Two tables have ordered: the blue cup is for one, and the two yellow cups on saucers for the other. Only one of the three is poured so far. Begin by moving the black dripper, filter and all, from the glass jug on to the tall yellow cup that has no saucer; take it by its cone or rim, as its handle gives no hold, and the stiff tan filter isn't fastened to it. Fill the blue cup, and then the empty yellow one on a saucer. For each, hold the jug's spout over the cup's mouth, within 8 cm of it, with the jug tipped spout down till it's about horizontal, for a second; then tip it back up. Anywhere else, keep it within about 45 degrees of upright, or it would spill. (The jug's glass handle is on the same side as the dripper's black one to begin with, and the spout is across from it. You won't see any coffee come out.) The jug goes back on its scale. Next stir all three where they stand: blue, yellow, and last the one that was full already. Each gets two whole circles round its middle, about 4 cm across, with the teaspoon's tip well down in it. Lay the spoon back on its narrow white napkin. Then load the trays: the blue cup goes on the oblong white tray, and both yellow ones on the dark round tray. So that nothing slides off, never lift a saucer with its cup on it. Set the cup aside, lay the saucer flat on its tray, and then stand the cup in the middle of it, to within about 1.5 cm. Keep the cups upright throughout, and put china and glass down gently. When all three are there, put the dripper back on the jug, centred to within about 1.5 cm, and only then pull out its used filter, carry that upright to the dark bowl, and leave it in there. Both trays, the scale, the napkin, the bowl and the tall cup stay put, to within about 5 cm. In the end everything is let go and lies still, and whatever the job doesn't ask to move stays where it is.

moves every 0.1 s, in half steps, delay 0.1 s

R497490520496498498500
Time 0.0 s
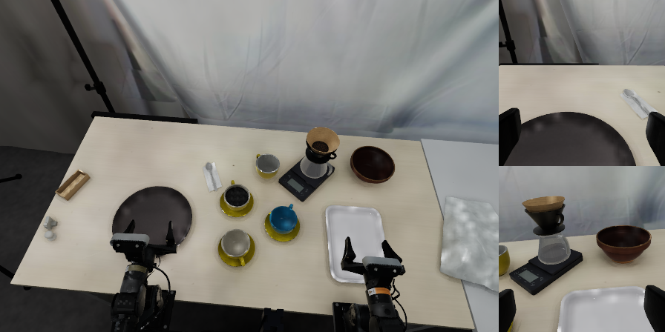C556 R586704325506518598599508493100 L434706338499514599600508500100

R496480540492496494500
R492468573493492488500
R489458597497490484500
R485460619503486482500
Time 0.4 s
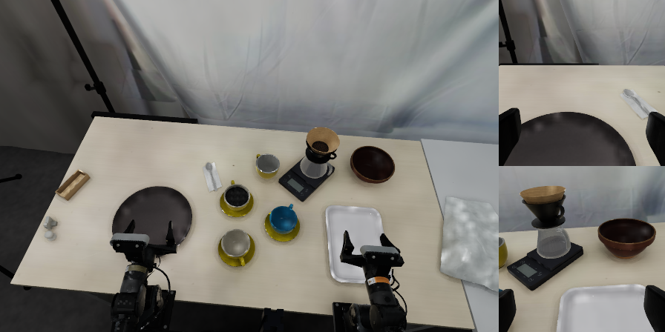C556 R585703334503527596600505495100 L434706338499514599600508500100

R484466633507484480500
R480474647513478481500
R477478656515472487500
R475488658518468495500
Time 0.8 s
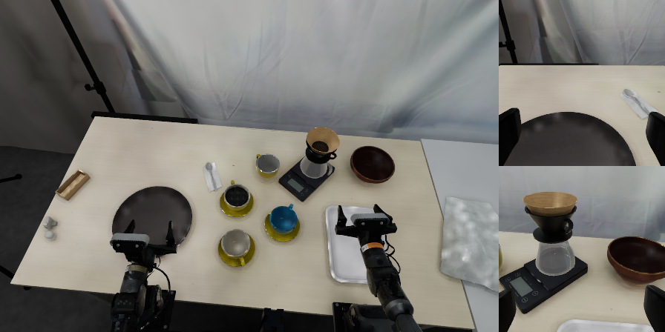C556 R583701356497526597600494505100 L434706338499514599600508500100

R473496658518464501500
R476518638514466507500
R479534615513468511500
R478548599509470512500
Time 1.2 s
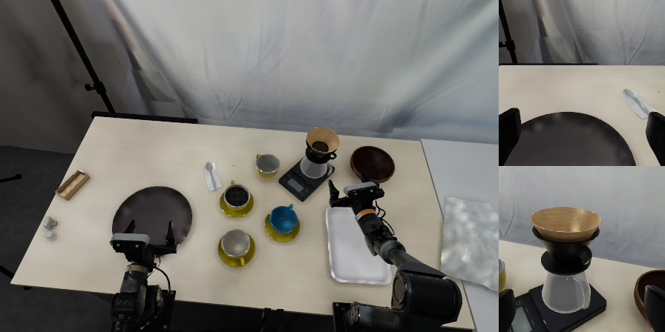C556 R579706380479521596597496522100 L434706338499514599600508500100

R477554595507472514500
R475538584505480510500
R476522571504490506500
R482506543504496502500
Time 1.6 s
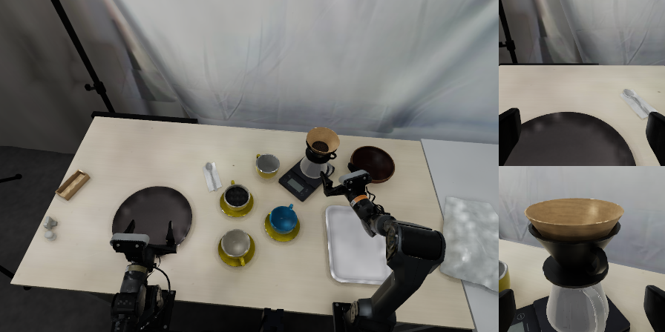C556 R577714394468518593595501533100 L434706338499514599600508500100

R489500523
R496498508
R500498506
R500498506
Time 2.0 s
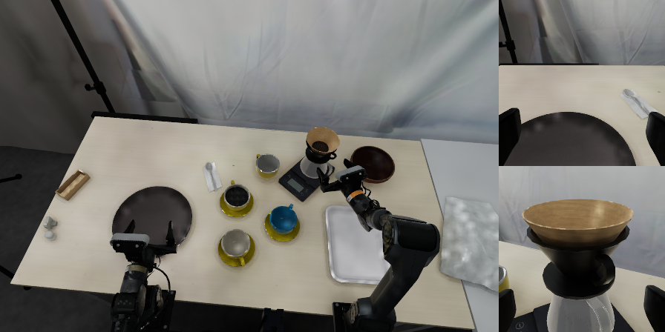C556 R575714396467518593594501534100 L434706338499514599600508500100

R500498506
R500498504
hold
hold
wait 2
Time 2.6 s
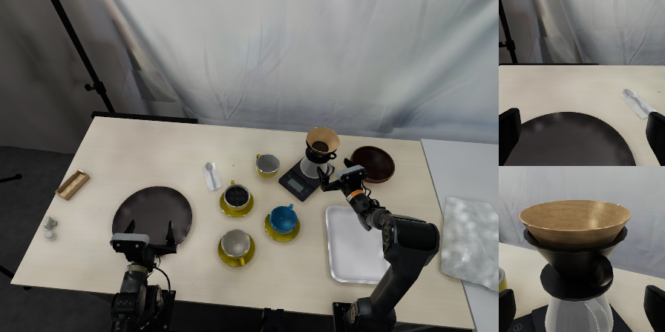C556 R575714397467517593594501533100 L434706338499514599600508500100

hold
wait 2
R491504519
R482504535
R475508554
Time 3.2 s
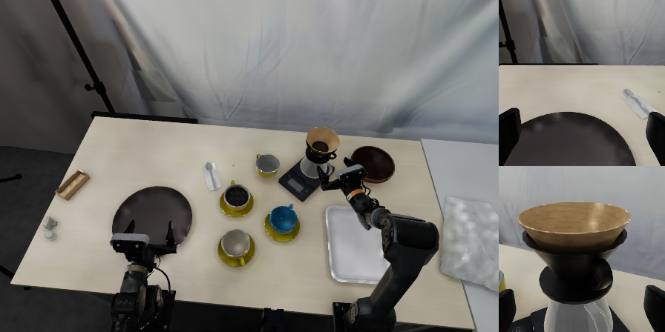C556 R574713399467515593594501534100 L434706338499514599600508500100

R472516564
R476522565
R478524565
R483522553
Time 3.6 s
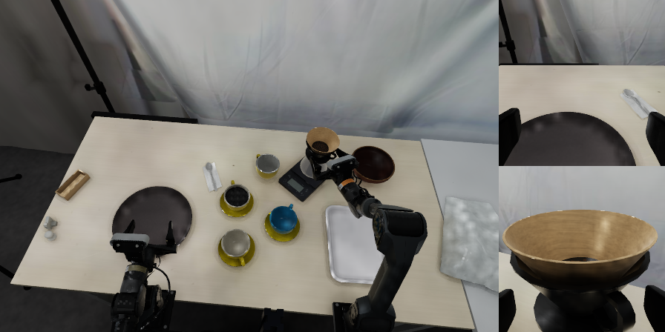C556 R569715410466515593594500534100 L434706338499514599600508500100

R487520545
R492516533
R493514524
R495512518
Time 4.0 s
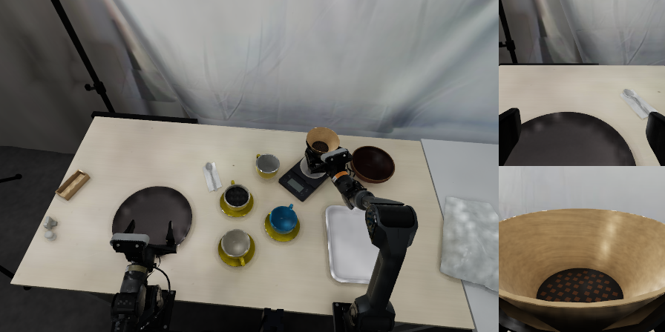C556 R567717417466515593594500534100 L434706338499514599600508500100

R497512514
R498510508
R502510504
R502508500
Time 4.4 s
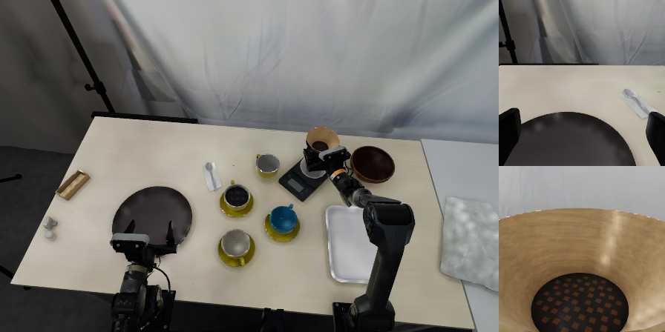C556 R566717418466515593594499534100 L434706338499514599600508500100

R502508500
R502508500
R502508500
R502506500
hold
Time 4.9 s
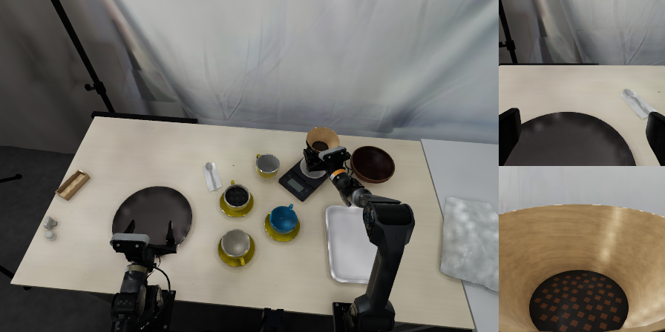C556 R566718418467517593594500534100 L434706338499514599600508500100

hold
hold
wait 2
R500498500502500502495
R500498500502500502495
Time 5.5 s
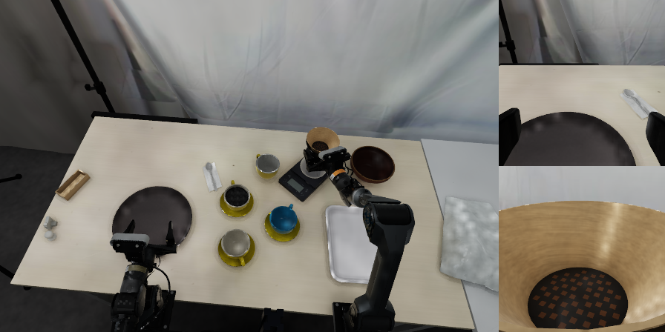C556 R566719418467517593594500533098 L434706338499514599600508500100

R500498500502500500491
R500498500502500500491
R500498500502498500491
R500498500502498500491
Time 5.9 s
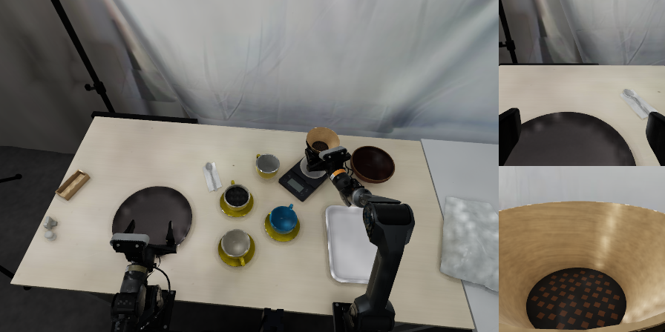C556 R567719418467517593594501533086 L434706338499514599600508500100

R498498498502498500491
R496498498502498500491
R496498498500498500491
R498500498500500500491
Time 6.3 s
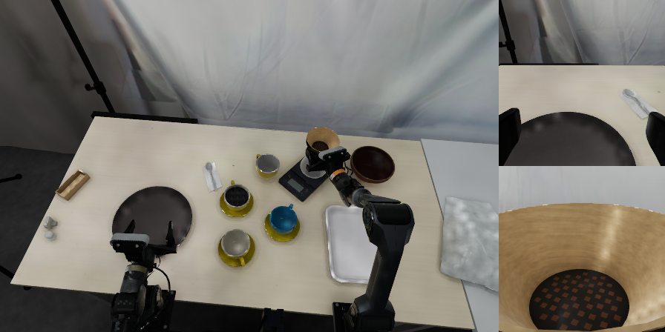C556 R566718418467516593594501533075 L434706338499514599600508500100

R500480498500500500491
R500462498500500500495
R490448497500498500495
R480434497502498500495
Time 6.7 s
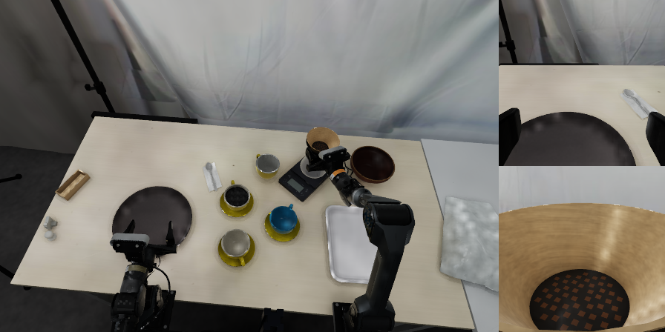C556 R566717418467519592594502534075 L434706338499514599600508500100

R440440495504492500505
R401452494506484500500
R363474490506476500500
R347490489506470502500
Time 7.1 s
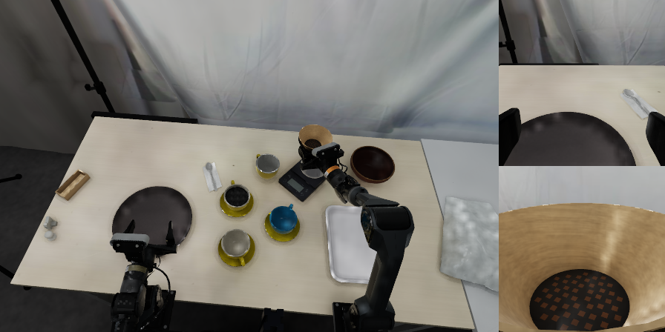C556 R552714416459519589591501542075 L434706338499514599600508500100

R345506491506470502500
R349520493504470502500
R377520493504476504500
R404514495506482504500
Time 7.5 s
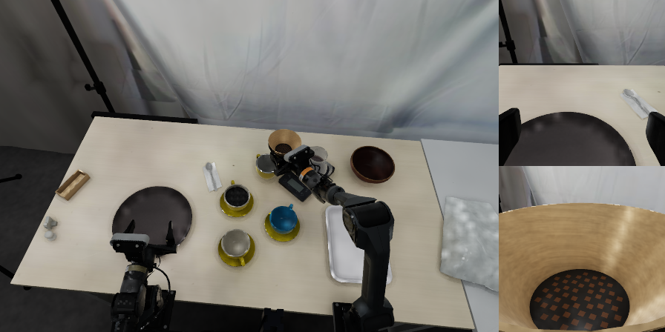C556 R527720414444521580582501557075 L434706338499514599600508500100

R446516501508490506500
R474520505508494504500
R494516508508498504500
R501510510508500504500
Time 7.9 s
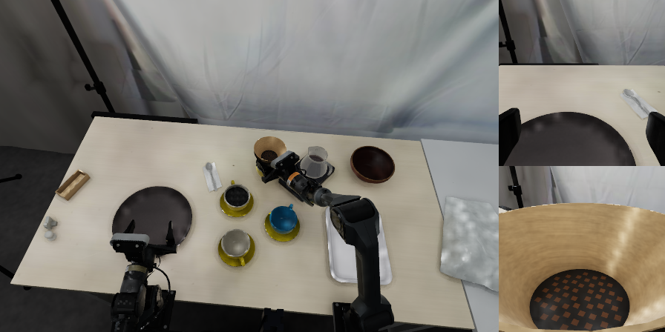C556 R520729413439521577579502562075 L434706338499514599600508500100

R503496512510502505500
R503494512508502504500
R505498510506504504500
R504500508
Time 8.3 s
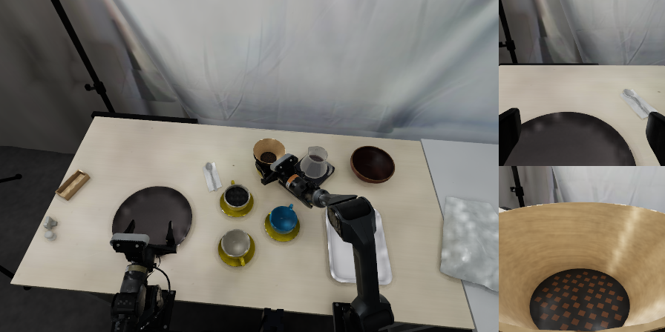C556 R519729413439518577578501562075 L434706338499514599600508500100

R506500508
R504500506
R504500506
R504500506
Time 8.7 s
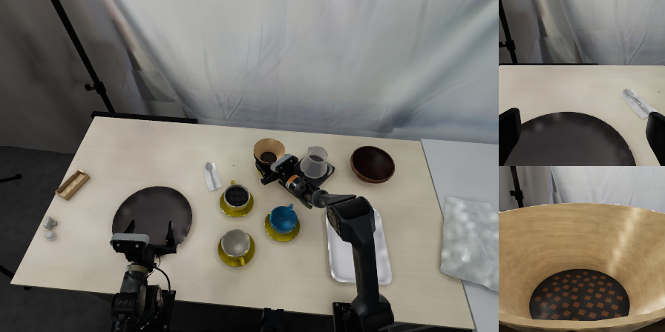C556 R519729413439516577579502562075 L434706338499514599600508500100

R504500506
R504500506
R504500504
R504500502
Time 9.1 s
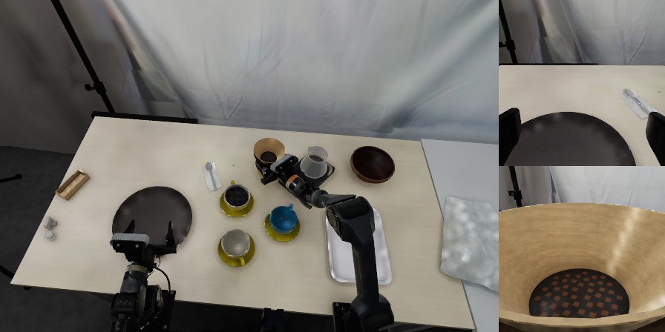C556 R519729414439516578579501561074 L434706338499514599600508500100

hold
hold
hold
R502500502500500500526
R502500502500500500526
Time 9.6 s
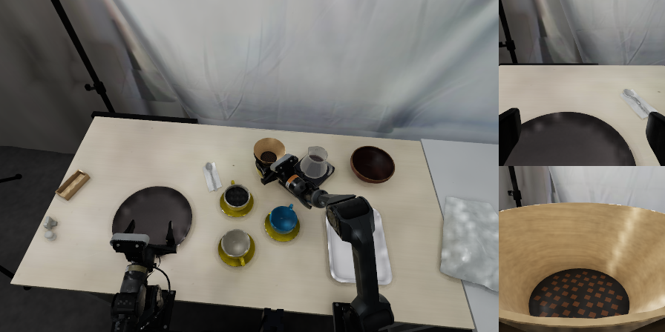C556 R519729414439516578579501561084 L434706338499514599600508500100

R502498500500500500515
hold
R515496481
R530494462
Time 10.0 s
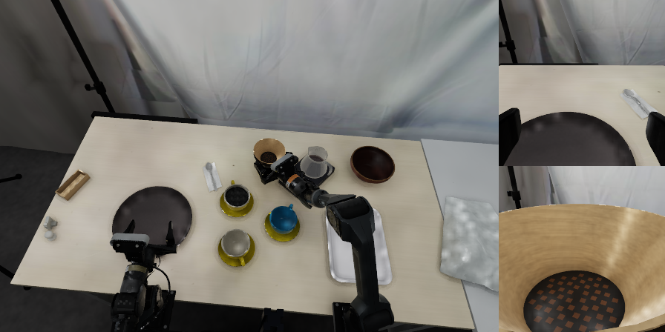C556 R520729414440516578579501561098 L434706338499514599600508500100

R552486431
R567474410500498500500
R573464414492504496500
R576460428481512491500
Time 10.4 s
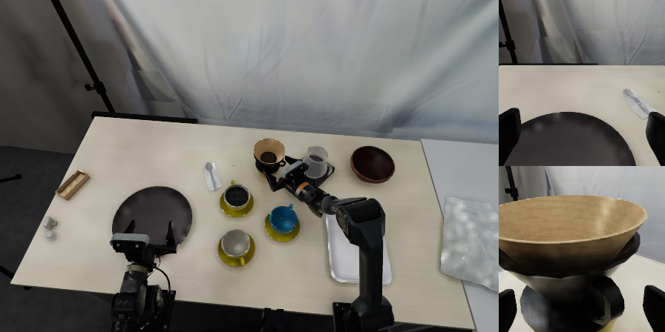C556 R531727403442519579581502559098 L434706338499514599600508500100

R581456451465526484500
R592462469451540477500
R597468482441552477500
R599474488441560477500
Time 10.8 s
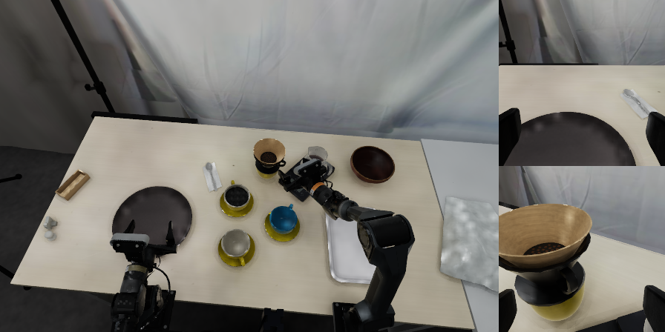C556 R546718398461541583591504541098 L434706338499514599600508500100

R596470497445566483500
R592466497451568487500
R582474501463560492500
R574482506474550493500
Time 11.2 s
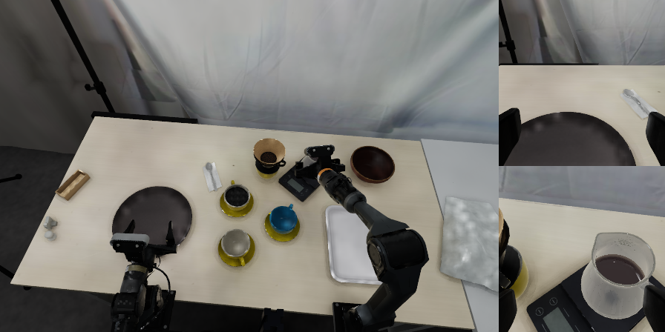C556 R561713399494565576600503505098 L434706338499514599600508500100

R547504517484530495500
R526526527490516497500
R513530519494506498500
R509520510
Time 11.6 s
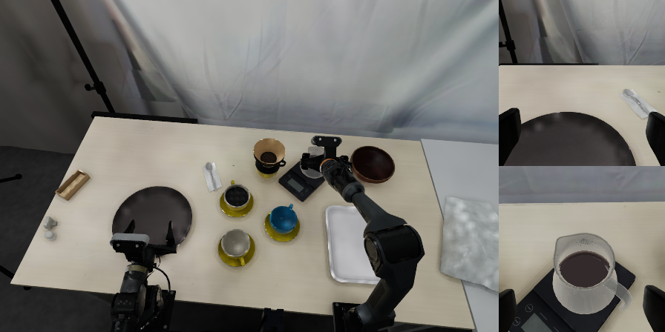C556 R566714402504570571600502493098 L434706338499514599600508500100

R506506504
hold
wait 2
R501514516
R502528532
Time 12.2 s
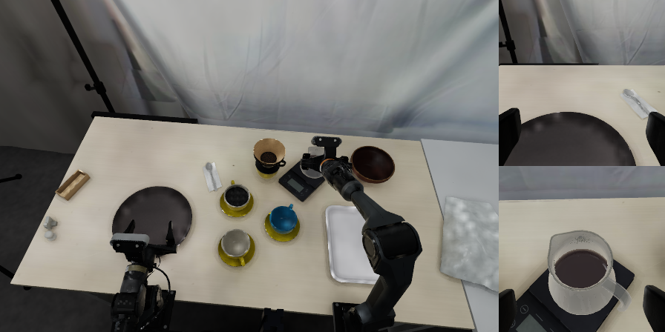C556 R567715403505570571600501492098 L434706338499514599600508500100

R503542546
R503548554
R501544552
R501536546
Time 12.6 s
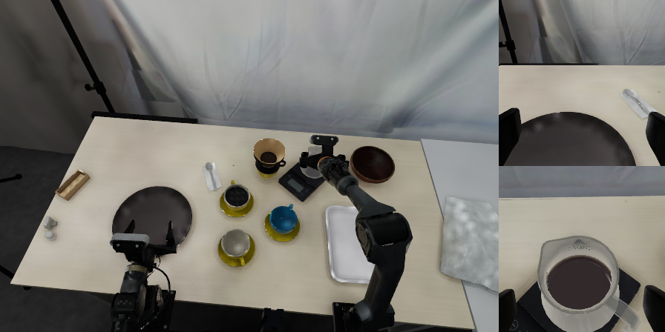C556 R567723410506571570600501492098 L434706338499514599600508500100

R500524534
R499518526
R499510520
R497508516
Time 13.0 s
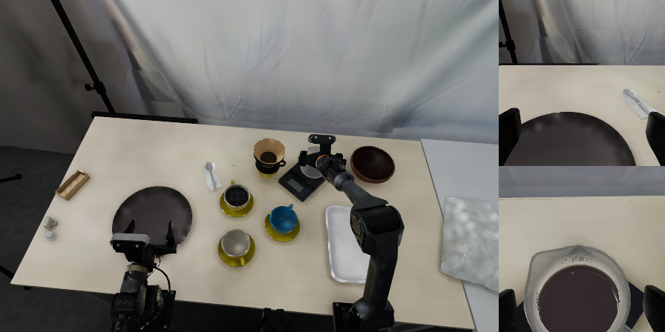C556 R568728415505571570600501492098 L434706338499514599600508500100

R499502510
R498498506
R498498504
R498496504
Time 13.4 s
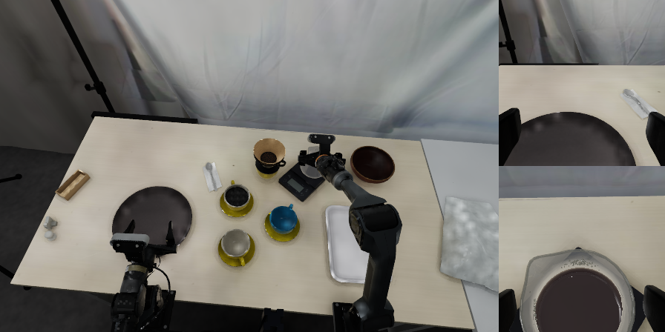C556 R568729416505571570600501492098 L434706338499514599600508500100

R498498504
R498498502
hold
hold
hold
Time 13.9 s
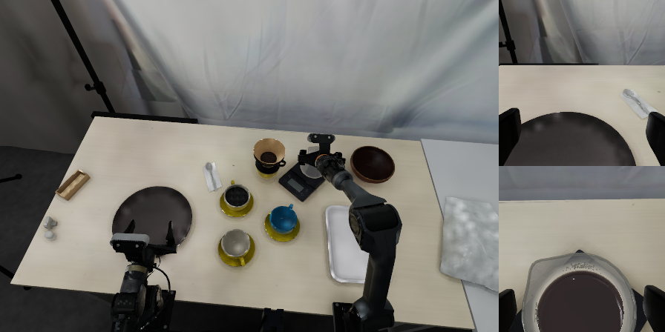C556 R568728416505570571600501492098 L434706338499514599600508500100

hold
R500500500500500498491
R500500500500500498491
R500500500500500498482
R498500498500500500482
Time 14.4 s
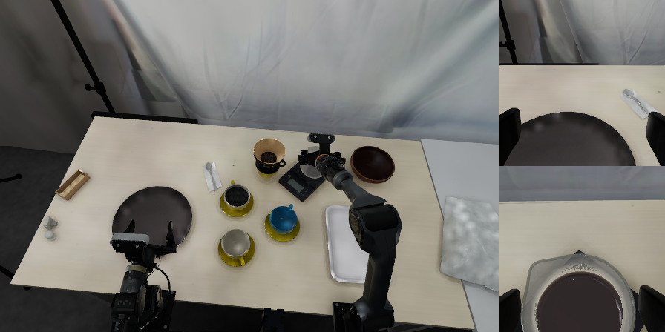C556 R568728417505570571600500492084 L434706338499514599600508500100

R498500498500500500482
R500500498500500500482
R500500498500500500482
R500500498500500500491
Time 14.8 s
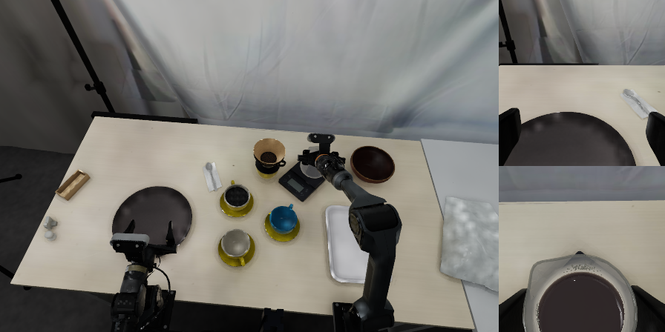C556 R568728417505570572600501492075 L434706338499514599600508500100

R500500498500500500491
R500500498500500500491
R500482498
R500462498
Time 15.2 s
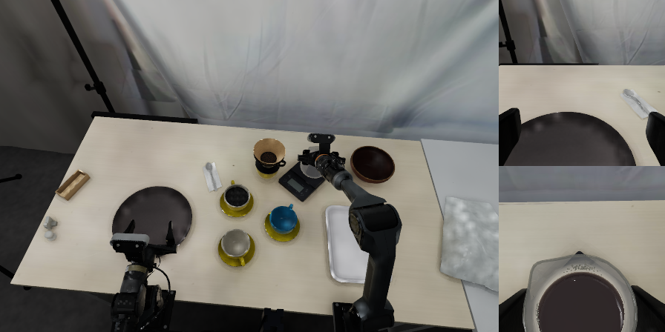C556 R567728417505570572600501492075 L434706338499514599600508500100

R497430488498498498490
R497400482500496498490
R488384459504490498490
R475378443508484498490
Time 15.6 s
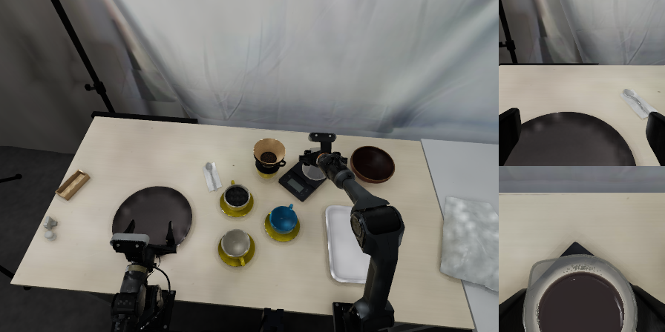C556 R568722412506574567600498493075 L434706338499514599600508500100

R462402404508478496490
R453434372504472494490
R449462351502468492490
R449472347502466494490
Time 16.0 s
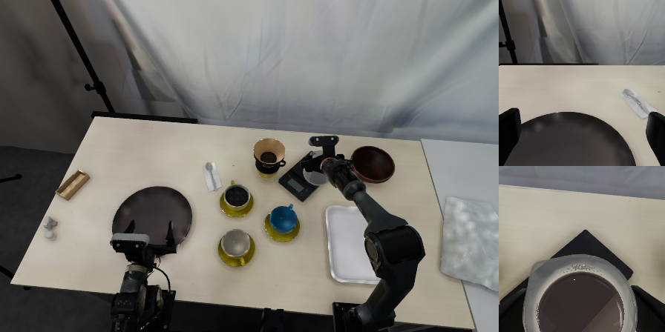C556 R563712393501574567600494505075 L434706338499514599600508500100

R447474349504466494490
R446474353506466496490
R448484363506470498490
R454496368506472496490
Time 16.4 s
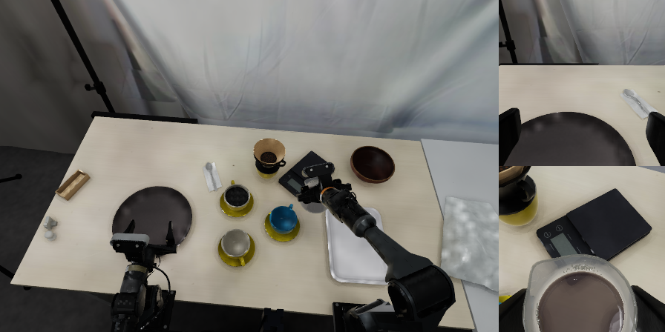C556 R555711366491576565597491524075 L434706338499514599600508500100

R466506400506482498490
R478510429504488500490
R486498469499488486490
R491486490494484470490
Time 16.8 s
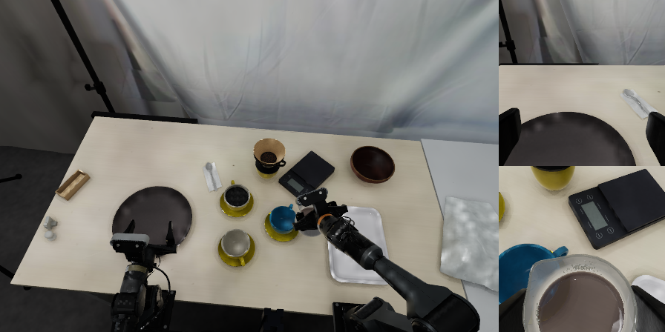C556 R551715352489577563594488532075 L434706338499514599600508500100

R493484510487472453490
R489488523483462441490
R484502529484452435490
R480512529488448435490
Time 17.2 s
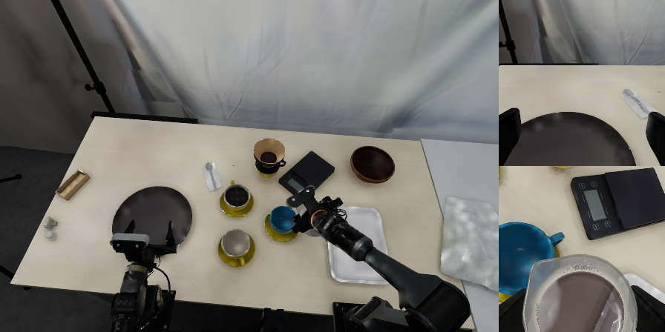C556 R550715354502584554580466549075 L434706338499514599600508500100

R476514529494446434490
R476510531500444432490
R474500530508446431490
R472492528512446431490
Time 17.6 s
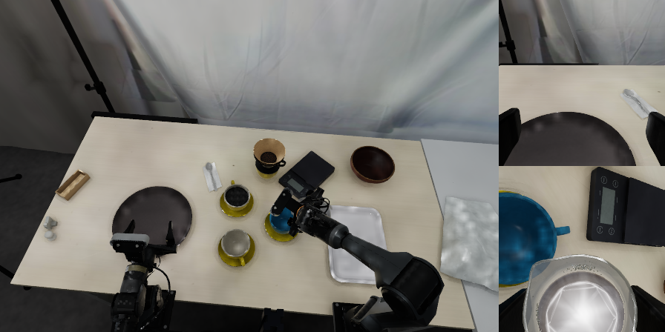C556 R546720357515583554545445571075 L434706338499514599600508500100

R471482524518446433490
R475476521522446433490
R477474515528450432490
R481478511530452432490
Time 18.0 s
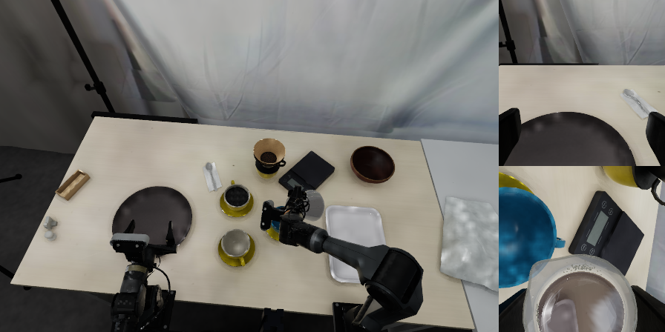C556 R539719360522570568500430572075 L434706338499514599600508500100

R490482507529464442490
R494482504527474452490
R502482504520488471490
R508482504515496483490
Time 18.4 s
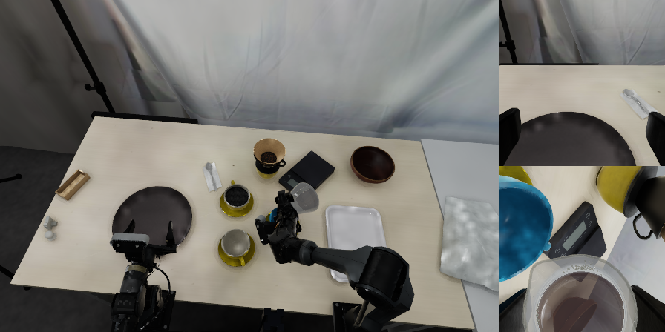C556 R536719360523556580468427560075 L434706338499514599600508500100

R512482505510502491490
R514482505508504492490
R514482503508504492490
R514482503508504492490
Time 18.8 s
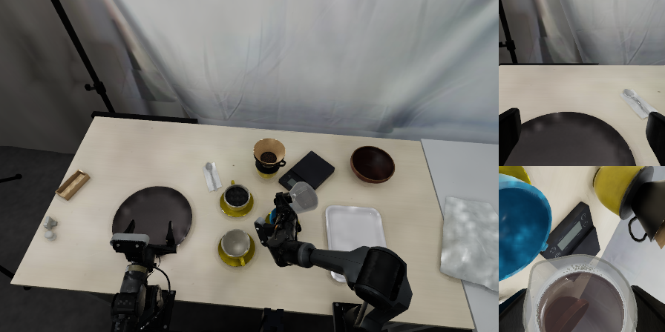C556 R536719360523554581467426559075 L434706338499514599600508500100

R510486503506504494490
R506490502
R502494502
hold
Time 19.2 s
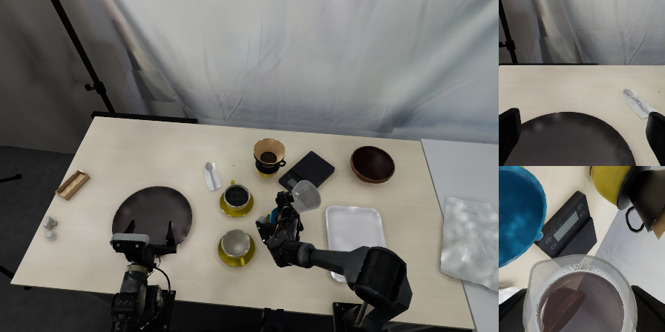C556 R538717360526552581466426558075 L434706338499514599600508500100

hold
hold
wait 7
R504502500495506510490
R510502501487514521490
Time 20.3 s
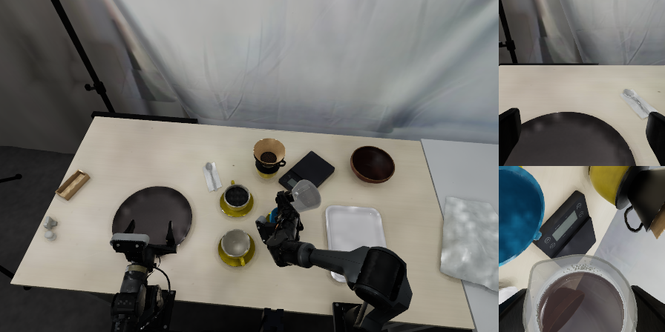C556 R538717360526552582466426558075 L434706338499514599600508500100

R518504501478528541490
R524508499471538556490
R524510493472546566490
R521512489474548570490
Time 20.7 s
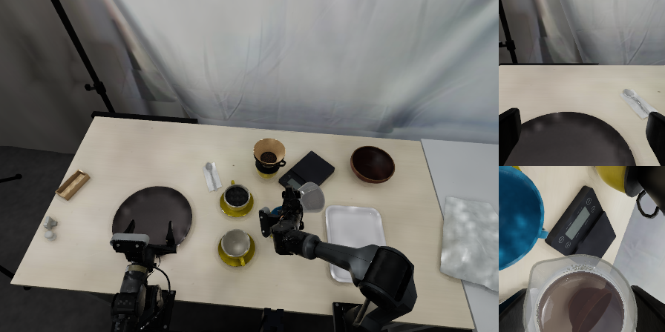C556 R542718361528567569496429571075 L434706338499514599600508500100

R519506485480550573490
R515498483486550575490
R511488481494550576490
R507480480498550578490
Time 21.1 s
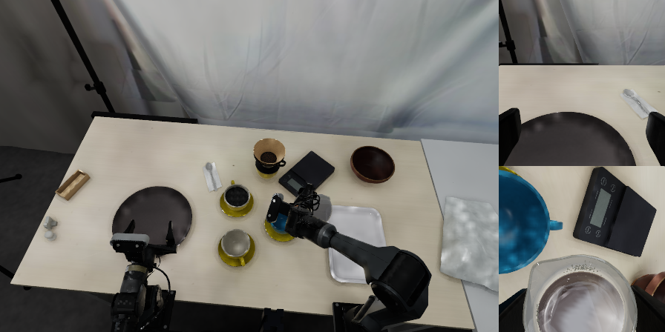C556 R548718358521581554541442571075 L434706338499514599600508500100

R503478476505550580490
R502476472509550580490
R497480474519548579490
R493484480527546581490
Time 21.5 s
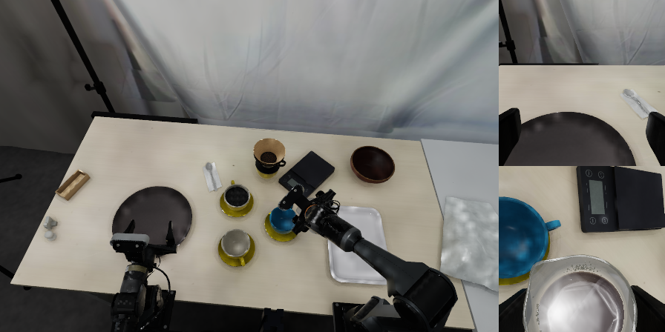C556 R552714353506585553577462552075 L434706338499514599600508500100

R483488491526534573490
R476488499526524565490
R448470499519504545490
R421456492514488529490
